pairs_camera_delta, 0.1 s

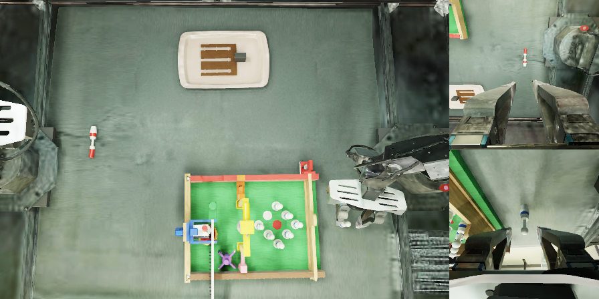R 271 161 791, -10 64 76, 99 16 0, 36. L -308 -18 527, -1 18 98, -100 0 -1, 20. Camera 858, 2 -18 -98

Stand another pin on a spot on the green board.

R: position x=+1 y=+0 z=+0 rotation rx=+0.0 ry=+0.0 rz=-0.1 grip=-36 | L: position x=+0 y=+0 z=+0 rotation rx=+0.0 ry=+0.1 rz=+0.0 grip=+1
